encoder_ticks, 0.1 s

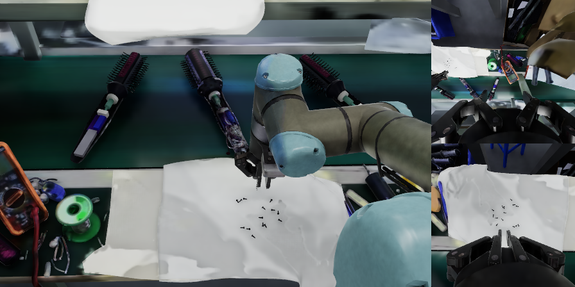R joints 97 -72 107 -126 -91 8, 531 -104 72, 0 0 -100, 0 100 0, 14. L joints 73 -127 113 -104 -82 -15, 370 372 409, 48 2 -88, -1 100 1, 88. Camera -11 23 880, 62 -3 -78, -3 -100 1
3157,1232,3266,613,1015,2138,14,2879,600,3334,868,1118,1882,88

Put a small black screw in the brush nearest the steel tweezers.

3160,1230,3271,616,1017,2116,14,2879,600,3334,868,1118,1882,88
